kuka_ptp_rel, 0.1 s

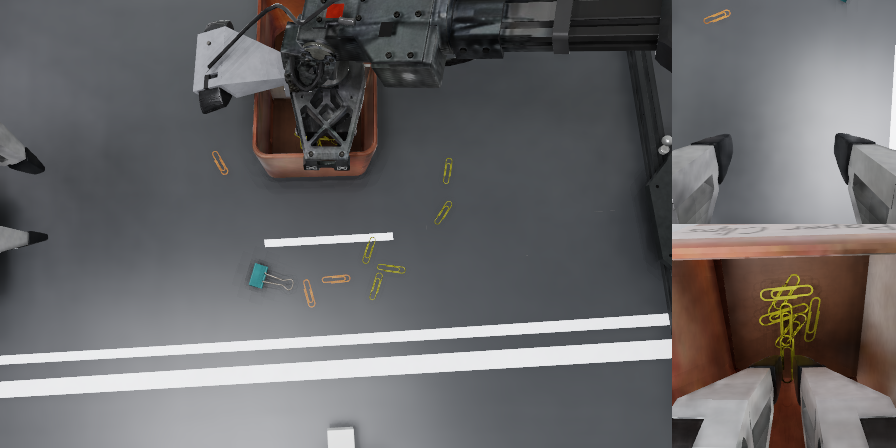R joints -17 33 -8 -1 68 -11, 127 -6 56, 1 -1 -100, 100 -7 1, 6. L joints 7 -51 57 -3 53 3, 18 257 184, 3 -51 -86, -100 -8 1, 56. Camera -130 6 714, 21 -2 -98, -6 -100 1

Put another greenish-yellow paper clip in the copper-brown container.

R: PTP_REL {A1 0.08, A2 -0.76, A3 -0.70, A4 0.02, A5 1.37, A6 0.05}
R: GRIP(17.6)
L: GRIP(57.4)
